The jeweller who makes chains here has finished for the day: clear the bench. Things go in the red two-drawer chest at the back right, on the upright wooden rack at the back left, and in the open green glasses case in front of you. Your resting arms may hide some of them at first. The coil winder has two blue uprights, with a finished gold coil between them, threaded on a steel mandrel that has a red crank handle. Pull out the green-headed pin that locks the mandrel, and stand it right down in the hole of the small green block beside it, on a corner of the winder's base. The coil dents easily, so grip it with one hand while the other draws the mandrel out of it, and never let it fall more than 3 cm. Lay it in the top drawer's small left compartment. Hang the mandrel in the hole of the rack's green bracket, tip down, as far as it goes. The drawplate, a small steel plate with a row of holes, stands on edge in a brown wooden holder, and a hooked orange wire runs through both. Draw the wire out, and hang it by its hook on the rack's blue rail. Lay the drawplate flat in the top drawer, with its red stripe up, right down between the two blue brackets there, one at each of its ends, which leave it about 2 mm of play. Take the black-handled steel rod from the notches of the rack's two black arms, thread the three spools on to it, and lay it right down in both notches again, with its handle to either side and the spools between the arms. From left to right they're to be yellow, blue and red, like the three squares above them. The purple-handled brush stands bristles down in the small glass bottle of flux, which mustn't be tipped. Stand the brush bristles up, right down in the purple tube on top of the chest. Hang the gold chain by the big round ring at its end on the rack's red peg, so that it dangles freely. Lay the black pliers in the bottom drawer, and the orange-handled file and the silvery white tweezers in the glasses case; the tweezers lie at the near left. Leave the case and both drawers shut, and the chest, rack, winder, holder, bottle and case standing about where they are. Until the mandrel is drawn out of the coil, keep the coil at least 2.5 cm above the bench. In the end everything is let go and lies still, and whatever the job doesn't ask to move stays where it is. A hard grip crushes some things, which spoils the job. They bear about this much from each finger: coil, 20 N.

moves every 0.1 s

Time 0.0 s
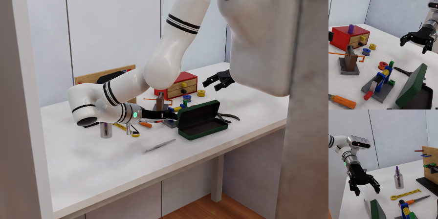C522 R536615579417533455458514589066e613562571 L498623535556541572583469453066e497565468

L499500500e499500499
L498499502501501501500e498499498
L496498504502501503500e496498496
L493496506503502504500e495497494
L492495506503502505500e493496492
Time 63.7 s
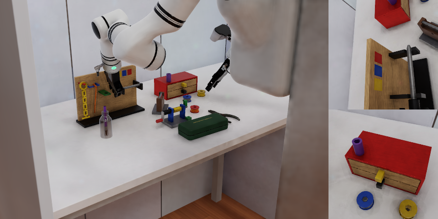C522 R543632626455585528553500585043e628552582 L457618578494577563550557435028e486558479

L502502502501501500489
L502502502500501500489
L501502501500500500477
L501501501500500500482
L502500501500500500485
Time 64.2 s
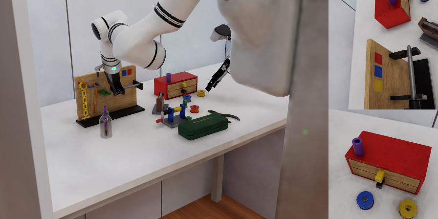C522 R543632626455585528553500585043e628552582 L457618579495577564550557435015e486558479

L501500500500500500485
L501500500500501501486
hold
hold
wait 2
R488506507500503500500
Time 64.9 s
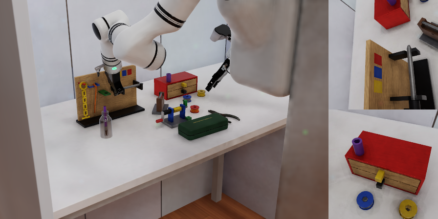C522 R542633626455585529554500584043e627552582 L458618579495577564549558435015e486558479

R477511514500506500500
R474514512500504501500
R478516508
R489513505
R492506502
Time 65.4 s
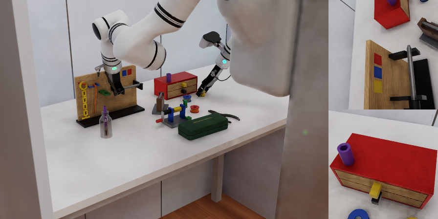C522 R534640631457585531558500582043e616554582 L458618579494577564549558435015e486558479

R495502501500500500489
R498501500500500500489
R499500500500500500461
R500500501500500500466
R500500500500500500469
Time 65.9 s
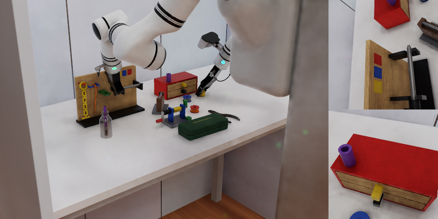C522 R533640632457585531558500582032e615555582 L458618579494577564549558435015e485558479

R500500500500500500469
R500500500500500500469
L499492501
L498484502
L501477503502500498490e490493497
L504475503503499497490e491494494
L516484502507497492490
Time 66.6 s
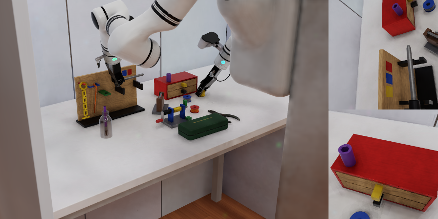C522 R533640632457585531558500582032e615554583 L460610580497575566552558437015e484557477

L526493501511496487490
R498485497498501502490 L528499500511496485490
R496471493497501503490 L525498501510497487490
R495468495498500503490 L520497502509497489490
R496473490495501503490 L519497501508497489490
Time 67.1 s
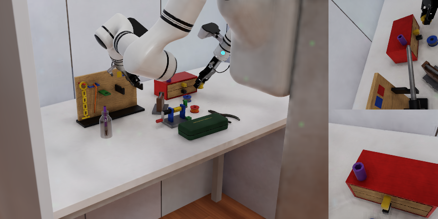C522 R531630629453584527558506581032e618553584 L472609580508563577566555449015e492562470

R493473485492502505490 L519497501508497489490e508503487
R489471482492501507490 L520497501508498488490e507502487
R495482489495500504490 L510499500505499493490
R495482489495501504490 L509499500504498492490
R492476485493501505490 L516497501506498490490
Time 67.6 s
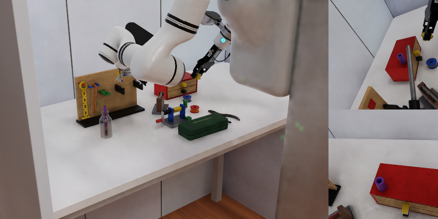C522 R527618621446582518558521578032e620551585 L481608580516552584575548455015e496564466

R488470481492501507490 L520498501507498488490
R494483489495501504490 L512499501505499492490e500499492
R494483488495501504490 L511498501504499492490e497498492
R492477484493501505490 L512498499505499490490
R488469481492500507490 L517498500506499488490
